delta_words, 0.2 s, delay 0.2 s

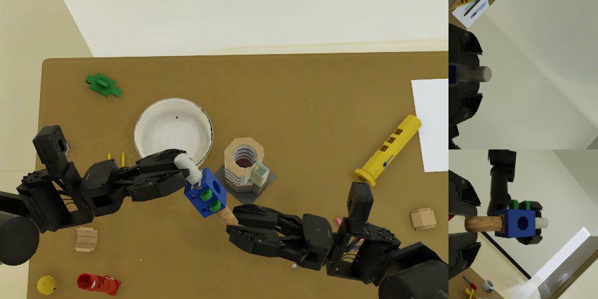R 17 933 131, -97 -14 20, 5 68 73, 22. L -66 855 208, 95 -26 18, -5 -68 -73, 22. Camera 1156, 0 96 27, 100 0 0

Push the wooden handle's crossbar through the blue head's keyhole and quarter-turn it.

R left 4 up 6 away 5 tipaway 0 close 22 L right 0 close 22
